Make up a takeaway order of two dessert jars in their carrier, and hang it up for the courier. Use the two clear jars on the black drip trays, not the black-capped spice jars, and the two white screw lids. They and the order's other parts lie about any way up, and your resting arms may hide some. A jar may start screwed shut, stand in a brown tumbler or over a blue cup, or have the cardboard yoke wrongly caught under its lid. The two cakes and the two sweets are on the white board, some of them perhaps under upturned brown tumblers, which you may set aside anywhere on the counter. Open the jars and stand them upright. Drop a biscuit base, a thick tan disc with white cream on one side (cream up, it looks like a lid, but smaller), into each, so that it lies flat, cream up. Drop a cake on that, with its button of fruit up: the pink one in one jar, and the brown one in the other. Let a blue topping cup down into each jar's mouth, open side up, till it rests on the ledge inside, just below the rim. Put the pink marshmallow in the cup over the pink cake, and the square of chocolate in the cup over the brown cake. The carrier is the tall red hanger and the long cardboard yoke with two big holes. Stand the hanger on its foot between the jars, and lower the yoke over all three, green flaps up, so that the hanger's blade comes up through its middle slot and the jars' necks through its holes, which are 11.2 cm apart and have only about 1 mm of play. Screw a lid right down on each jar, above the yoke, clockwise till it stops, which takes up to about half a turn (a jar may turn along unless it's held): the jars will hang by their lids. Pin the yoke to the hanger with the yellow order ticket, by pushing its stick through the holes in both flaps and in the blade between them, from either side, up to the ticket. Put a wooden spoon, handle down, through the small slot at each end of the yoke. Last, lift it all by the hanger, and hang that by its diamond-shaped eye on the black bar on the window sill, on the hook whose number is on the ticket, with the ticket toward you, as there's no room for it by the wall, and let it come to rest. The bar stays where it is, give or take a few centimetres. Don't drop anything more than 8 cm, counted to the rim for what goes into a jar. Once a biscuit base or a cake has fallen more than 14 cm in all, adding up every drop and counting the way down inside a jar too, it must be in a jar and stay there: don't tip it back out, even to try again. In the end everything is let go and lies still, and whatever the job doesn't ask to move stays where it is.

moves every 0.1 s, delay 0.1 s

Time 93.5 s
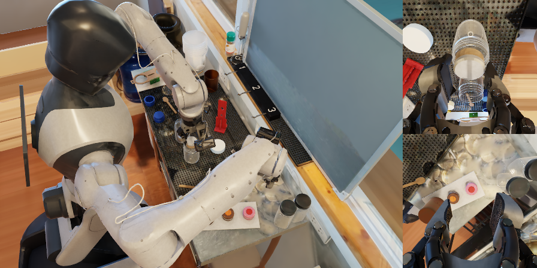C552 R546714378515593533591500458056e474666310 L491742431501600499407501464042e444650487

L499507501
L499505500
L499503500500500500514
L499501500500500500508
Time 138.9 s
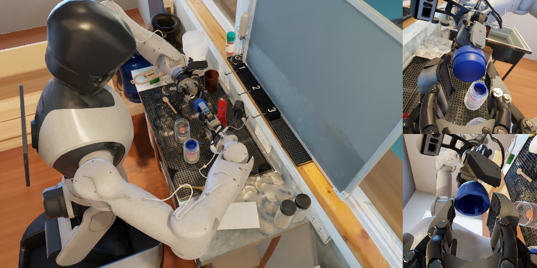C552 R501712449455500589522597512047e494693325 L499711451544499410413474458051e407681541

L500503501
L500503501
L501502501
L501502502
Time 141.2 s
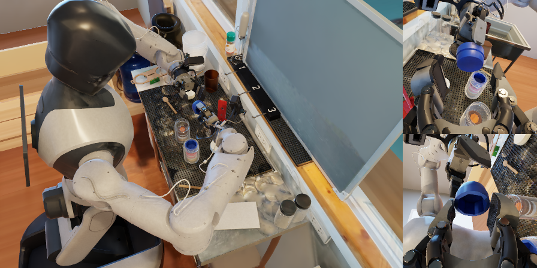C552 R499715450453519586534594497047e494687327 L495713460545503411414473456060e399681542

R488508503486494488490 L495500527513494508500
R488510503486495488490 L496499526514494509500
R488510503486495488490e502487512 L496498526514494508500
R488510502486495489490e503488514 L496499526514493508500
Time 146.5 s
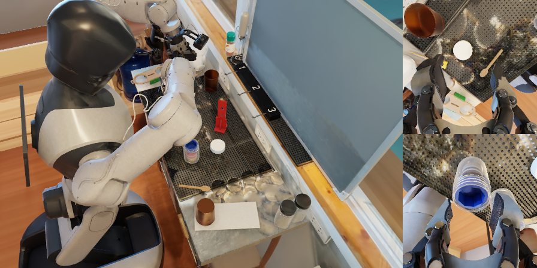C552 R480743457500600499591500458055e484653383 L486720514535592485460500408060e387664539

hold
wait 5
R500484500
R500469499
R504471488
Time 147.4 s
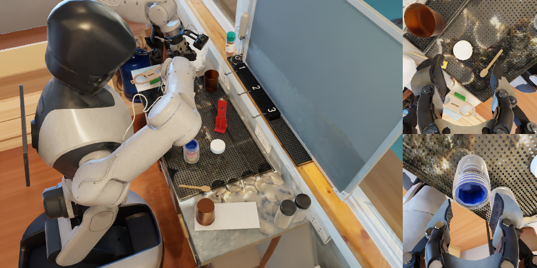C552 R480740456499600498591500459055e484652381 L486720514535592485460500408060e387664539

R507483476500502500500
R509494467499502500507
R510499466500501500507
R510502466500501500509
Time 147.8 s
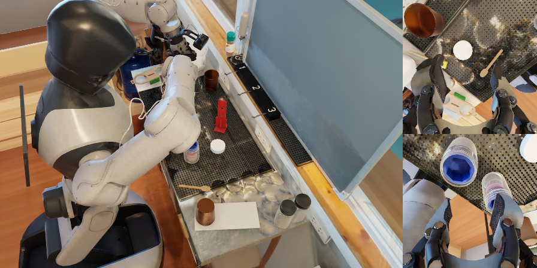C552 R483734447499600498591500458058e483649372 L486720514535592485460500408060e387664539

R510501466500502500506
R510501466500502500508
R511501466501501499505
R510502467501501499507
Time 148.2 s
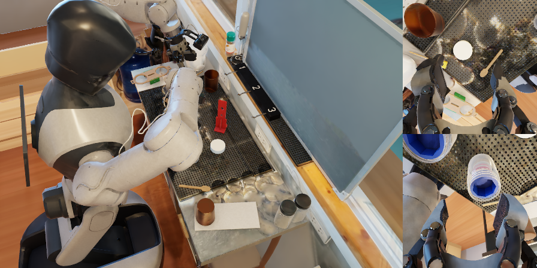C552 R487735433499600498590500456068e485648359 L486720514535592485460500408060e387664539

R510501467500501500505
R510501467500501500508
R510501465500502500505
R509502464500502500507
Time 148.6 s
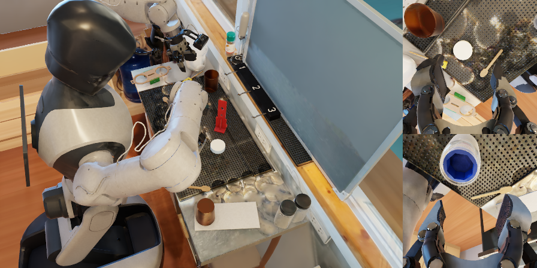C552 R491737420500600499590500456076e484649346 L486720514535592485460500408060e387664539

R509501465500502500505
R508501465500502500508
R509501465500501500505
R509502465500501501507
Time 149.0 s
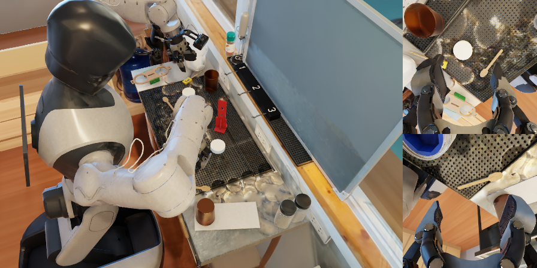C552 R495738406500600499589500454084e481652333 L486720514535592485460500408060e387664539

R509502466500502500505
R509501466
R508501466
R508501466500502501500
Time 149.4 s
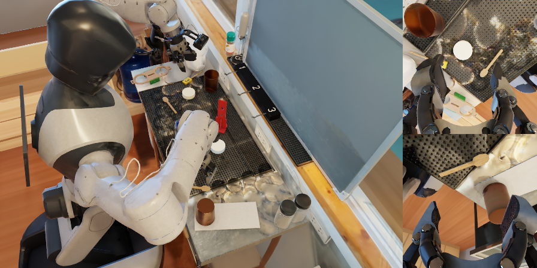C552 R499739393500600499589499454090e476656320 L486720514535592485460500408060e387664539

R508502466e482509475
R505500480e486499488
R506499482500502499500
R506500480
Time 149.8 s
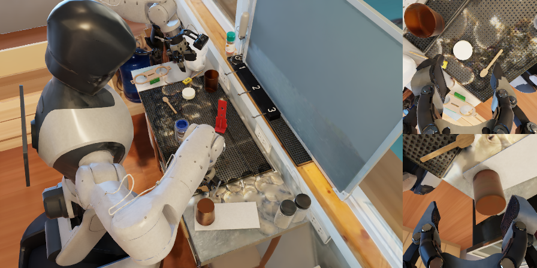C552 R501740382499600499588500452090e471659312 L486720514535592485460500408060e387664539

R505501479
R503500488e489492498
R503499490e489487501
R505498488
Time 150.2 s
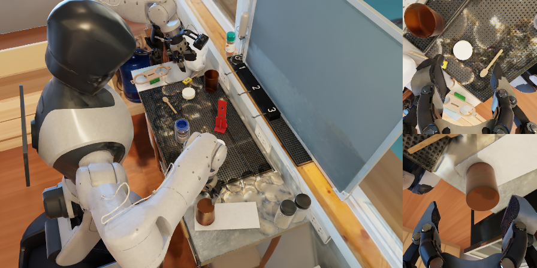C552 R503741376499600499588501452090e467661308 L486720514535592485460500408060e387664539

R505499489
R503499491e492492501
R502499492e491486504
R504498492499502499500
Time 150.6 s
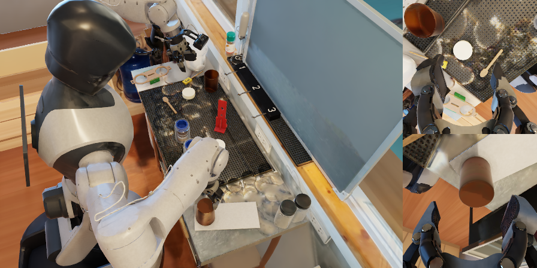C552 R504741372499600499588501452090e464659307 L486720514535592485460500408060e387664539

R503498493
R503499494
R503499494e493488505
R502499496e494487506
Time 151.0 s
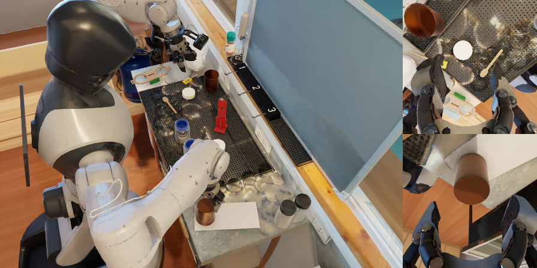C552 R505741370499600499587500451090e462657307 L486720514535592485460500408060e387664539

R502498497
R501498499
R501498500
hold
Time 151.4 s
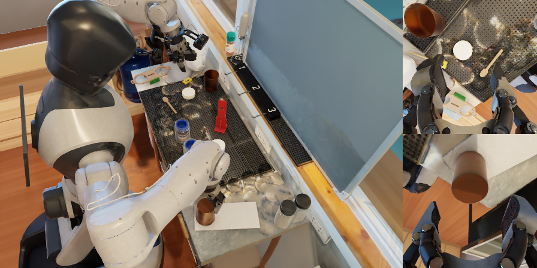C552 R505741369499600499587500451090e461654309 L486720514535592485460500408060e387664539

hold
R500510501500496500500
R500519501500493500500
R497521500500494500500
R497517500500496500500
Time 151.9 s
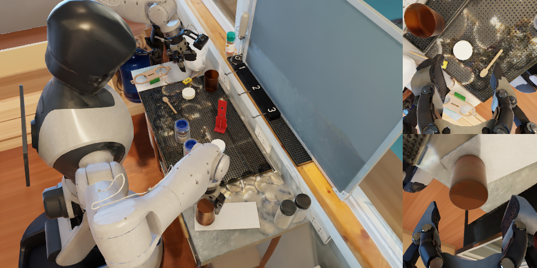C552 R505745369501600499590499456090e463655309 L486720514535592485460500408060e387664539

R498514501e506500504
R499512500500498501500e505499504
R499509498
R499507499
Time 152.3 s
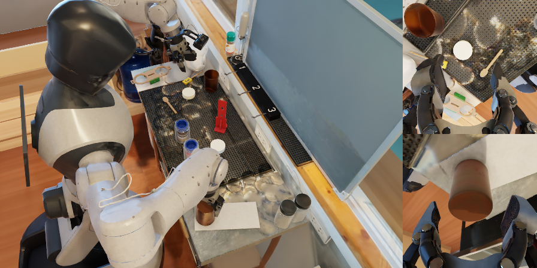C552 R505751369500600499591499459090e465656310 L486720514535592485460500408060e387664539

R500506500
R500506500
R500506499
R500506499
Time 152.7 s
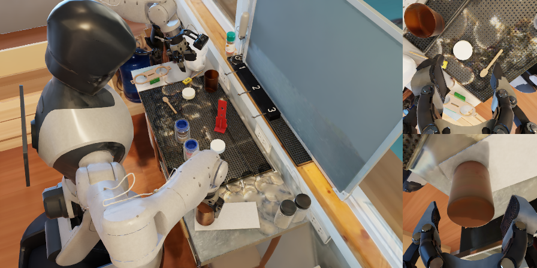C552 R505753369500600499591500460090e466656310 L486720514535592485460500408060e387664539

R500506500
R500503500500500500460
R500501500500500500460
R500500500500500500460
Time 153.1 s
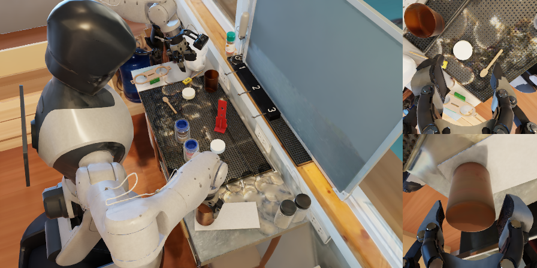C552 R505755369500600499591500460072e467657311 L486720514535592485460500408060e387664539

R500500500500500500460
R500500500500500500460
R500500500500500500460
hold
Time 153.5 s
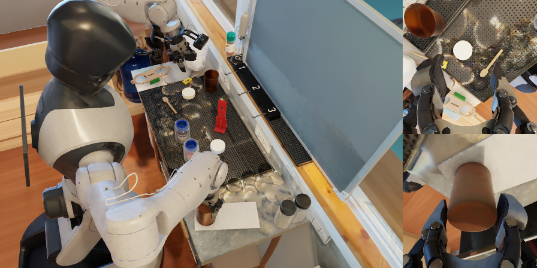C552 R504755369500600499592500460066e466656310 L486720514535592485460500408060e387664539

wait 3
R500485500
R500469500
R513466499
R524470498499501498490
R531485497499503499490
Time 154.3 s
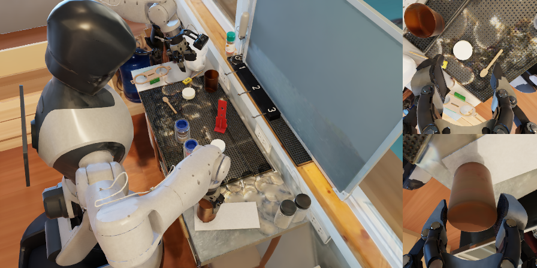C552 R506745369499600499592501460066e464655310 L486720514535592485460500408060e387664539

R534498497499503499490
R534505496
R535505497500502500490
R535505498500503500490
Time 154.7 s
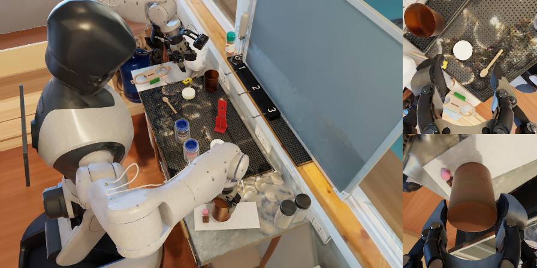C552 R520743368500600499590500457066e469654315 L486720514535592485460500408060e387664539

R535505498500504500490
R535505498500503500490
R535505498499503500490
R533504499
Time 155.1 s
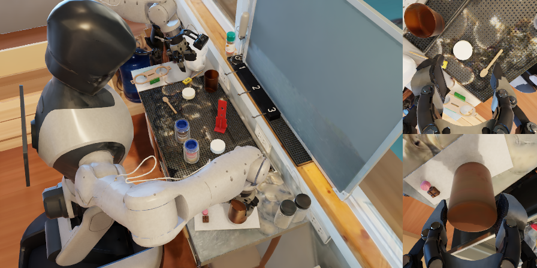C552 R534745367500600499588500453066e476655321 L486720514535592485460500408060e387664539

R529504499500502500490
R522503499
R514508500
R508511501
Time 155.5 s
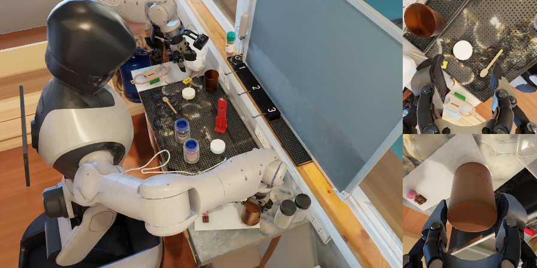C552 R544747367499600499587500451066e482657327 L486720514535592485460500408060e387664539

R505511500
R505508500499501499490
R504506501
R502505501
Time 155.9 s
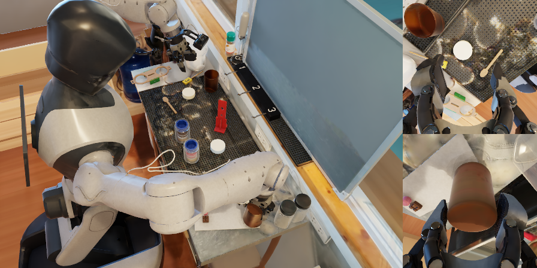C552 R546751367500600499587500450066e484659328 L486720514535592485460500408060e387664539

R502505500
R501505500
R501505500
R501505500
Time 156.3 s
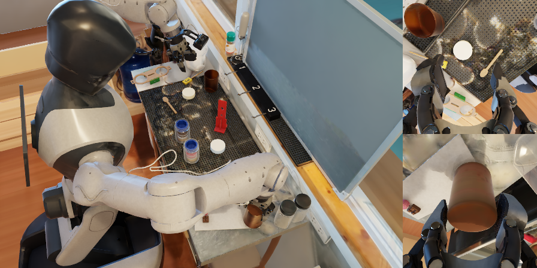C552 R546753367500600498587499450066e485659329 L486720514535592485460500408060e387664539

R500504500500500500514
R501501500500500500512
R501500500500500500510
hold
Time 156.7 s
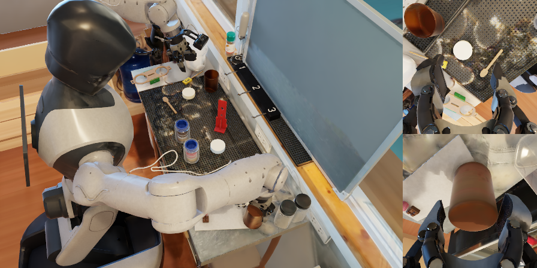C552 R546754367500600498587499450076e485660329 L486720514535592485460500408060e387664539

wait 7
R500484500
R500468500
R491466500500495499496
R480474499500491499500
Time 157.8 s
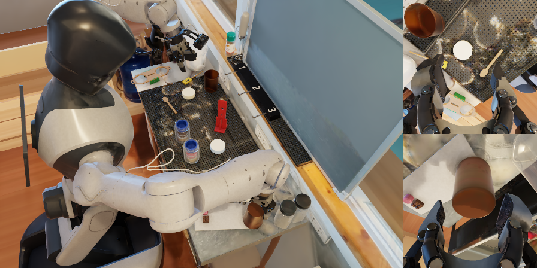C552 R545747367499600499587500451076e483658328 L486720514535592485460500408060e387664539

R469488498500488500491
R466496497500487500493
R463499498500487500489
R464499499501487500492
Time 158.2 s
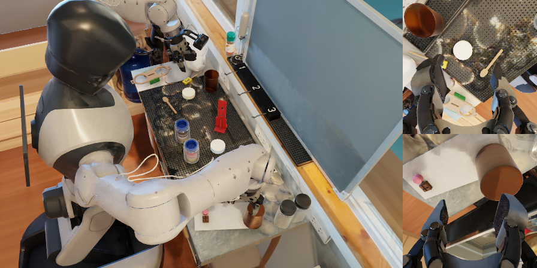C552 R533743367500600498594500467066e476655321 L486720514535592485460500408060e387664539

R464499500501487500489
R464499500500487500493
R464502499500486500489
R465505498500486500492
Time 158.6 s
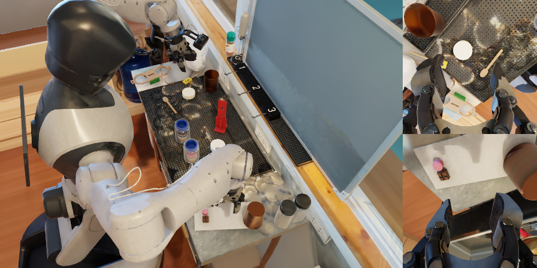C552 R519743367500600498599500486053e469656312 L486720514535592485460500408060e387664539

R471512499500490500494
R480516500500493499500
R484516500501494500500
R490509501501497501500e497500498
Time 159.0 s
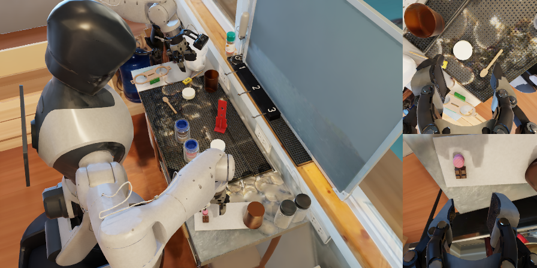C552 R509748366501600498600499500047e465660307 L486720514535592485460500408060e387664539

R494508501501498500500e499498501
R496509499
R495510500
R495508501500499500500
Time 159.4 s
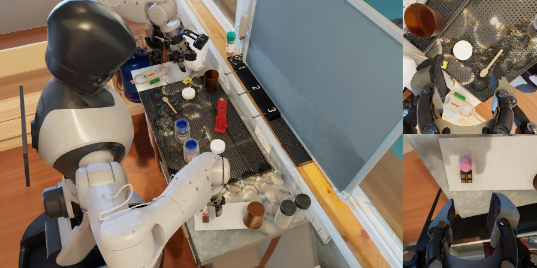C552 R506751366501600499600499503047e464661306 L486720514535592485460500408060e387664539

R495508500
R496507500500498501500
R497507500
R497506500
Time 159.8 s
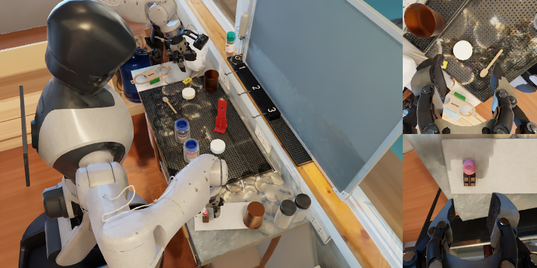C552 R505754366501600498600500505047e465662306 L486720514535592485460500408060e387664539

R496506501
R497504501
R499502500
hold
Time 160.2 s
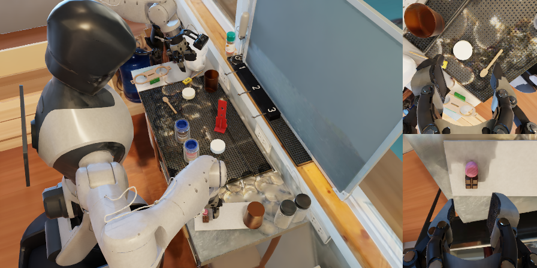C552 R504756366500600498600500505047e465663306 L486720514535592485460500408060e387664539

hold
R500511500501499500500
R500518500
R498519500
R498515500
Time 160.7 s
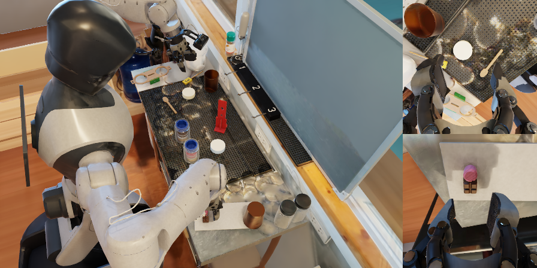C552 R504760366501600499600499506047e467665305 L486720514535592485460500408060e387664539

R499512501
R500510501
R500507501
R500505500
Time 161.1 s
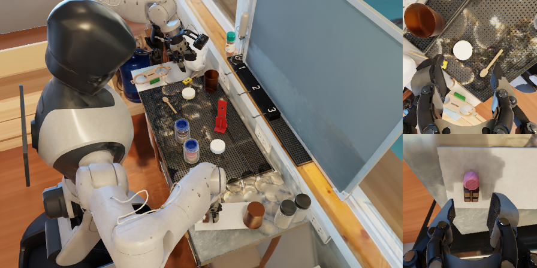C552 R504765366500600499600500506047e469666306 L486720514535592485460500408060e387664539

R500505500
R500506501
R500507501
R500506500
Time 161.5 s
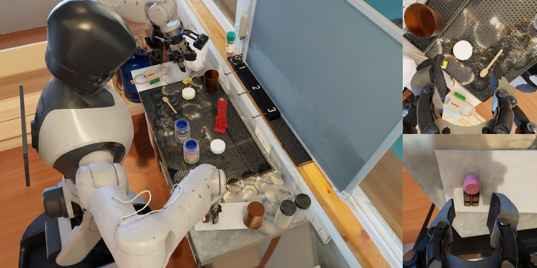C552 R504767366500600499600500506047e470667306 L486720514535592485460500408060e387664539

R500504500
R500502500500500499460
R500500500500500499460
R499500501500500500467
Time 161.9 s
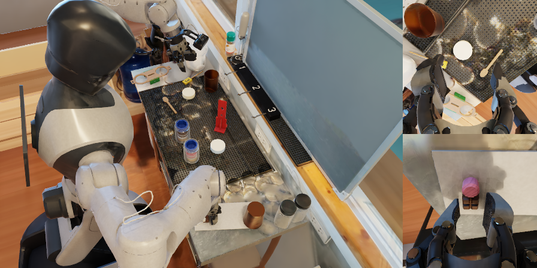C552 R504768366501600499600499506027e470668306 L486720514535592485460500408060e387664539

R500500501500500500481
R500500501500500500481e500504498
R500500500500501500481e499504497
hold
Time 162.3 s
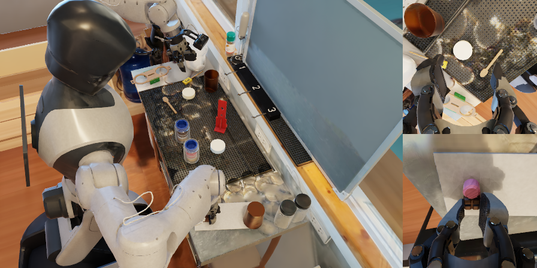C552 R504768366501600499600499506020e470668306 L486720514535592485460500408060e387664539

hold
hold
hold
hold
hold
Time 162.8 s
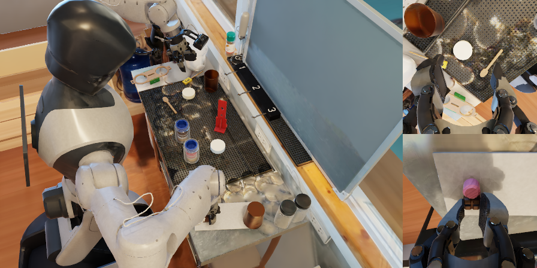C552 R504768366501600499600499505020e470668305 L486720514535592485460500408060e387664539

R500484500
R500468500
R501462510501497499490
R499465519500496498490
R496474526500495498490
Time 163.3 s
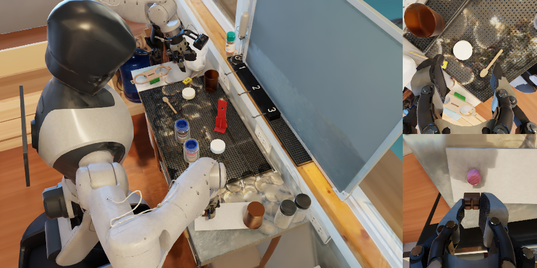C552 R503757368499600500600501506020e468664306 L486720514535592485460500408060e387664539

R494483529499493499490e511484519
R491488531499493500490
R491488530499494500490
R492488531500494499490
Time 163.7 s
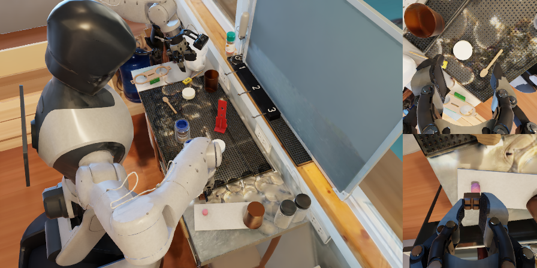C552 R500750380500600499599500514020e471657314 L486720514535592485460500408060e387664539

R493488532500493499490
R492488532500493500490
R493488533500494500490e511491525
R492489533500494499490e511493525
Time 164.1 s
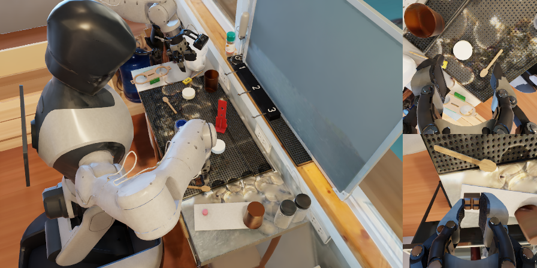C552 R497744392500600499598500521020e474651324 L486720514535592485460500408060e387664539

R492490532500493499490
R491491532499493500490
R491492533500493500490
R491494534500493500490
